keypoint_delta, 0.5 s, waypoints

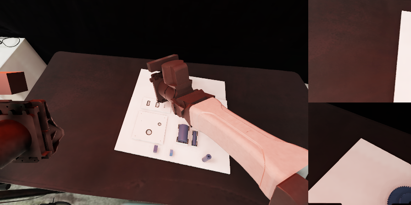R 20 479 345, -35 56 75, 91 0 42, 9. L -214 315 112, -2 67 74, 100 1 2, 25. Camera 528, 1 85 53, 100 -1 0

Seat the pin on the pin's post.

R497512499510504502494504494 L500500500505500500496500500
